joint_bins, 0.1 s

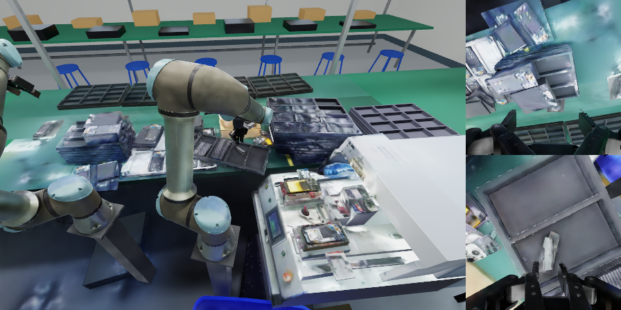R joints 77 -73 110 -128 -90 -68, 554 -263 821, 0 0 -100, -83 56 -1, 30. L joints 129 -120 107 -102 -108 35, 252 542 1182, 49 1 -87, -2 100 0, 88. Camera -339 -409 1566, 71 15 -69, 20 -98 -1

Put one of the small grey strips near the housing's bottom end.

128 131 129 124 128 128 88 128 128 128 128 128 128 255
